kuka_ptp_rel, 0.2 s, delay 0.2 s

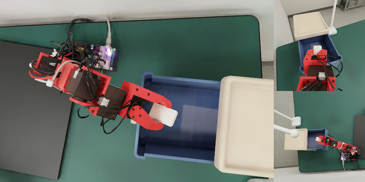R joints -79 15 -64 84 181, 186 -49 180, 82 -16 -55, -20 -98 -1, 19. Camera 167 -31 432, -5 4 -100, 98 17 -5

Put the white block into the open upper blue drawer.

PTP_REL {A1 -0.61, A2 6.27, A3 -0.45, A4 -3.35, A5 0.22}
GRIP(4.2)
